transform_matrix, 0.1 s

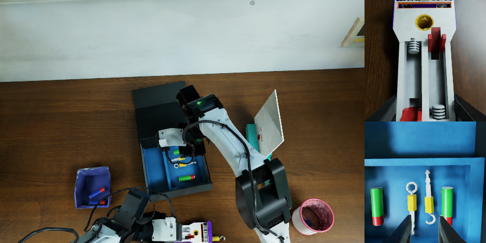R 412 -9 84, -7 30 -95, 99 14 -3, 24. L 185 38 20, -1 -63 -77, -100 1 1, 44. Camera 60 -7 941, 47 0 -88, -3 -100 -1
right matrix: -0.120 0.990 -0.073 0.412 0.945 0.137 0.297 -0.009 0.304 -0.033 -0.952 0.084; gripper: 0.024
left matrix: 0.003 -1.000 -0.012 0.185 -0.774 0.005 -0.634 0.038 0.634 0.011 -0.774 0.020; gripper: 0.044

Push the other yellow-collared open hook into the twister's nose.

right matrix: -0.140 0.988 -0.059 0.415 0.958 0.150 0.245 -0.013 0.251 -0.023 -0.968 0.070
left matrix: 0.002 -1.000 -0.012 0.185 -0.774 0.006 -0.634 0.038 0.634 0.011 -0.774 0.020; gripper: 0.030
